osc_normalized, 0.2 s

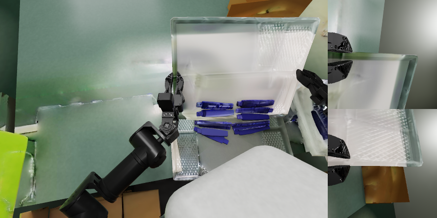R 469 -571 203, 96 9 -27, 4 -98 -18, 12. L 545 -49 215, 95 -29 -11, -27 -94 20, 13. Camera 162 71 859, 35 -7 -93, -19 -98 0

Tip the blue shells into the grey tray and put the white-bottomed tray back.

[-0.085, 0.012, 0.073, -0.022, -0.138, -0.005, 1.00, -0.085, 0.012, 0.073, -0.014, -0.138, 0.008, 1.00]
